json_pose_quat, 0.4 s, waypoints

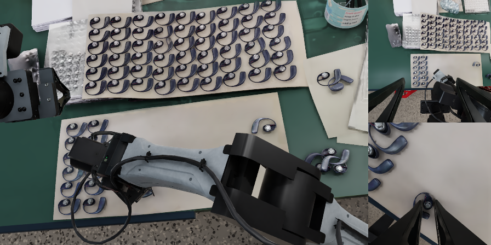R 198 209 17, 12 18 -98, 69 -72 -5, 26. L 270 292 311, 47 -2 -88, -1 -100 2, 98. Camera 7 -22 732, 41 16 -90, -4 -98 -20
{"right": {"position": [0.198, 0.209, 0.017], "rotation": [0.062, -0.924, -0.366, -0.090], "gripper": 0.026}, "left": {"position": [0.270, 0.292, 0.311], "rotation": [0.009, 0.971, -0.001, 0.240], "gripper": 0.098}}

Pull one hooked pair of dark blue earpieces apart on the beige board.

{"right": {"position": [0.198, 0.204, 0.042], "rotation": [0.057, -0.925, -0.366, -0.086], "gripper": 0.025}}
